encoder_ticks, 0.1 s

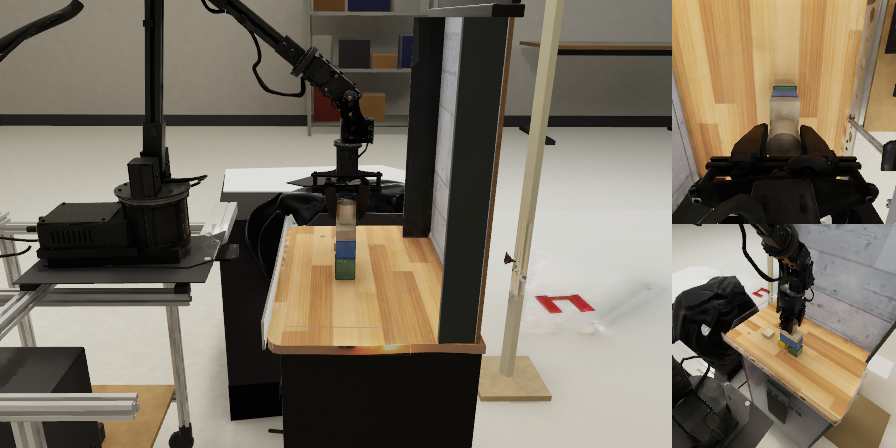R joints 0 6 33 0 52 -87, 272 -6 97, 0 -1 -100, -100 6 0, 29. Camera 198 -774 359, 7 94 -35, 100 -8 0
2048,2119,2418,2048,2637,1053,29

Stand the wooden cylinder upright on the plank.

2047,2123,2416,2051,2641,1050,20
